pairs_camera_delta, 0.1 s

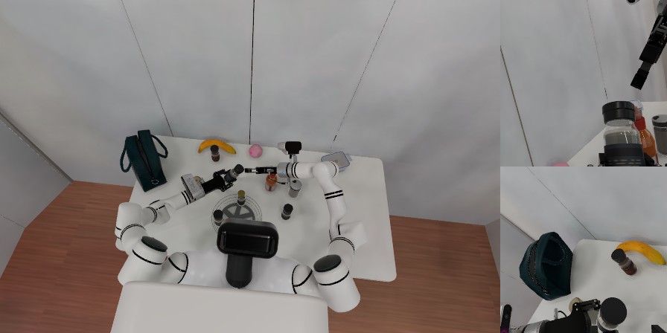R 15 13 1218, -73 0 68, 68 -8 73, 64. L -84 42 1302, 83 -40 40, 51 83 -23, 41. Camera 1312, 2 -50 -87

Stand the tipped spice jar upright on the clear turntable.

R: position x=+0 y=+0 z=+0 rotation rx=+0.0 ry=-0.1 rz=-0.1 grip=+1 | L: position x=+3 y=+2 z=-2 rotation rx=+0.1 ry=+0.6 rz=+0.3 grip=-41
